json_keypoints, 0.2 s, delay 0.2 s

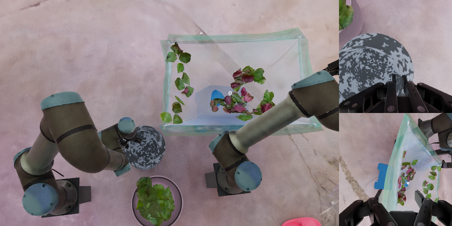R 426 -876 620, -9 58 -81, -3 81 59, 74. L 277 79 241, 0 0 -100, 57 82 0, 17. Camera 1 -8 1581, 29 -10 -95, -11 -99 8
{"right": {"points": [437.4, -946.4, 717.0, 427.7, -914.3, 592.5, 425.1, -838.3, 647.9]}, "left": {"points": [276.8, 78.4, 361.2, 287.4, 93.8, 241.3, 266.1, 63.4, 241.2]}}

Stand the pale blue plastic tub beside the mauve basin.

{"right": {"points": [437.3, -946.2, 717.2, 427.7, -914.4, 592.6, 425.1, -838.0, 648.2]}, "left": {"points": [276.8, 78.4, 365.3, 297.4, 108.4, 245.3, 256.0, 49.1, 245.2]}}
